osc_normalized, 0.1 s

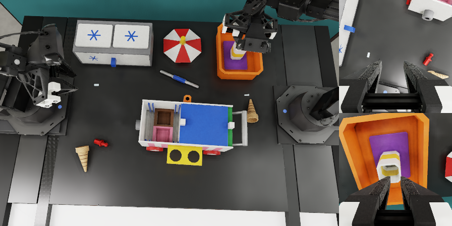R 208 -215 116, -2 0 -100, 10 99 0, 17. L 6 261 228, 11 -49 -87, -97 -26 3, 33. Camera -219 13 791, 26 0 -97, 3 -100 1

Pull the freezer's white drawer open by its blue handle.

[-0.028, -0.011, 0.027, 0.009, 0.003, -0.030, 0.42, 0.015, -0.007, -0.011, 0.004, -0.004, 0.036, -0.13]
